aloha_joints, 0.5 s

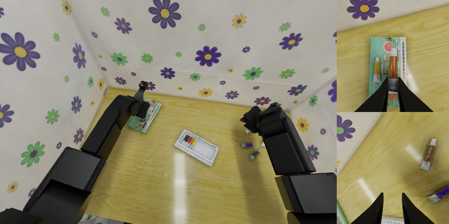R joints -5 18 3 -89 -50 -48 57, 512 -309 95, 40 13 -91, -69 -60 -39, 28. L joints 14 -12 -20 78 15 -8 -56, 579 135 103, 47 -22 -85, -43 -90 0, 14. Torso joints 0. Base. Camera 214 28 678, 51 -1 -86, 0 -100 1
[0.244, -0.204, -0.353, 1.370, 0.267, -0.144, -0.984, 0.14, -0.088, 0.307, 0.059, -1.545, -0.871, -0.832, 0.998, 0.28, 0.000, 0.000, 0.000, 0.000]

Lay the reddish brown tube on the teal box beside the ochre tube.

[0.303, -0.203, -0.379, 1.243, 0.269, -0.155, -1.027, 0.00, -0.240, 0.357, 0.172, -1.332, -0.700, -1.049, 1.026, 0.28, 0.000, 0.000, 0.000, 0.000]
